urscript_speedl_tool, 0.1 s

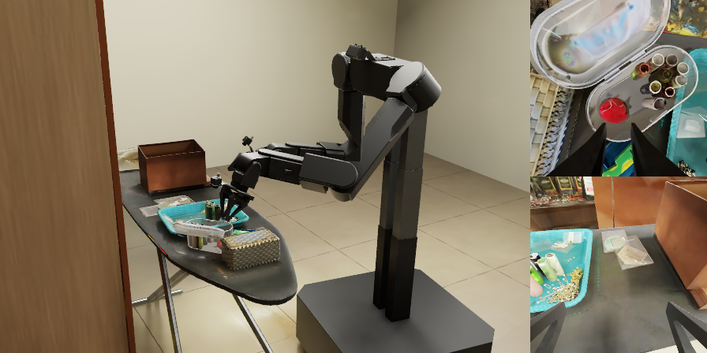R -113 716 2008, -88 36 -30, -32 2 95, 99. L -119 716 1616, -41 87 -26, -60 -5 79, 24. Camera 823, 0 34 94, 100 0 0

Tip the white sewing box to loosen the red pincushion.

speedl(in_tool([0.000, 0.000, 0.000, 0.00, 0.00, 0.00]), a=5) # right
rq_move(2) # right
speedl(in_tool([0.029, -0.047, 0.029, 0.09, -0.06, -0.12]), a=5) # left
rq_move(196) # left
